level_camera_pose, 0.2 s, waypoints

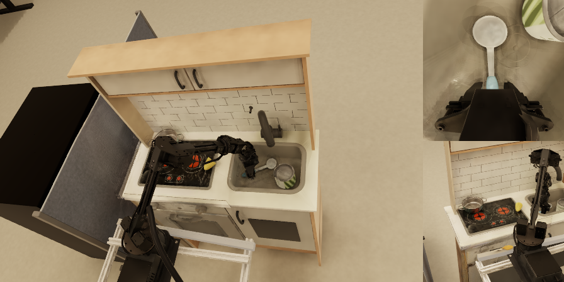R -163 963 550, -1 100 0, 22 0 -98, 30. Camera 916, -25 78 57, 95 30 0
R459741388499600500522500402030

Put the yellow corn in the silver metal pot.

R458729388499600499522500403031
